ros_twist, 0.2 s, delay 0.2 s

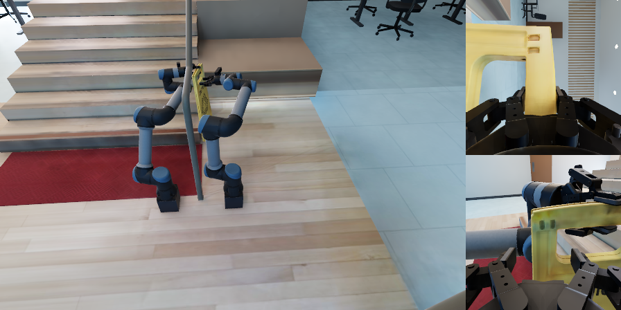R 566 -56 758, 30 93 -21, 95 -31 -4, 70. L 680 -27 791, 19 -98 0, 0 -1 100, 34. Camera -1159 -170 1700, 70 -5 -71, -7 -100 0

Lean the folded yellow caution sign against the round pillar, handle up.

right_twist: {linear: {x: 0.008, y: 0.040, z: -0.007}, angular: {x: 0.00, y: 0.00, z: 0.00}}
right_gripper: {position: 0.061}
left_twist: {linear: {x: 0.000, y: 0.000, z: 0.000}, angular: {x: 0.00, y: 0.01, z: 0.01}}
left_gripper: {position: 0.000}
